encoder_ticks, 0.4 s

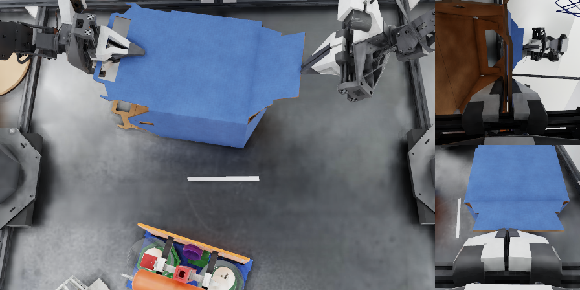R joints -41 -21 48 -131 -33 114, 154 -147 182, 7 72 -69, 99 -14 -6, 0. L joints 68 13 53 -103 75 66, 217 158 133, -7 -99 -14, -1 -14 99, 2. Camera -173 -7 781, 30 2 -95, 0 -100 -2
1582,1806,2592,563,1670,3343,0,2816,2194,2647,873,2896,2798,2

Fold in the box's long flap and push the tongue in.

1663,1904,2434,252,1594,3655,0,2817,2194,2646,877,2897,2798,0
